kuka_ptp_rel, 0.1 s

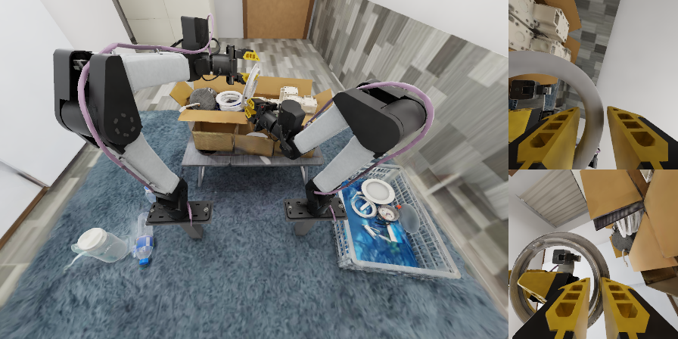R joints 32 80 17 70 -9 112, 304 -8 463, 75 65 12, -15 34 -93, 14. L joints -19 84 68 0 58 -92, 334 -29 573, 22 -96 -14, 29 -8 96, 36. Camera -248 -3 799, 61 -3 -79, -3 -100 2

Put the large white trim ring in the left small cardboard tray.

R: PTP_REL {A1 -0.05, A2 0.02, A3 0.00, A4 0.24, A5 -0.07, A6 0.03}
R: GRIP(6.6)
L: PTP_REL {A1 0.29, A2 0.08, A3 0.51, A4 -0.51, A5 0.76, A6 0.62}
L: GRIP(50.1)
